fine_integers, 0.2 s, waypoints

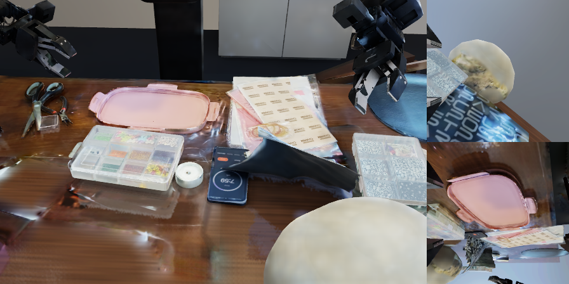R 235 -232 122, 31 83 -46, 17 43 89, 60. L 502 406 199, 93 -29 -22, -36 -62 -70, 57. Camera 1117 117 613, -77 0 -64, 0 100 0
23483,-23192,12250,4696,24986,15146,5985,50249,40572,19943,-19139,11648,-17379,5745

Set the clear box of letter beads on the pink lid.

23417,-23285,12231,4698,24987,15129,6014,48749,40071,19443,-16174,13580,-17541,4788
